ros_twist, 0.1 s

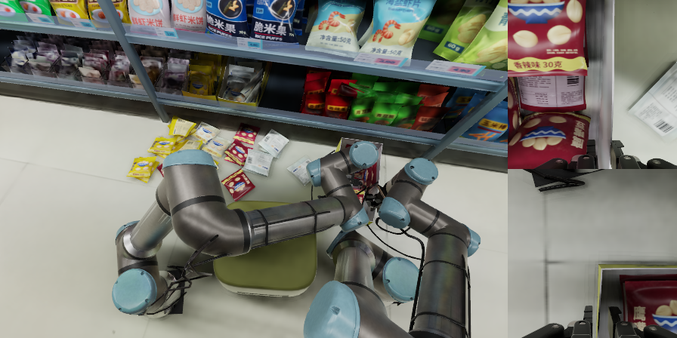R 251 -424 89, 0 0 -100, 27 96 0, 18. L 421 -312 120, 38 -10 -92, 27 96 0, 17. Camera -39 23 1003, 46 0 -89, -4 -100 -2

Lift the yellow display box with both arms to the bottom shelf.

right_twist: {linear: {x: 0.001, y: 0.005, z: -0.016}, angular: {x: 0.00, y: 0.00, z: 0.00}}
right_gripper: {position: 0.019}
left_twist: {linear: {x: 0.004, y: -0.001, z: -0.013}, angular: {x: 0.00, y: 0.00, z: 0.00}}
left_gripper: {position: 0.017}
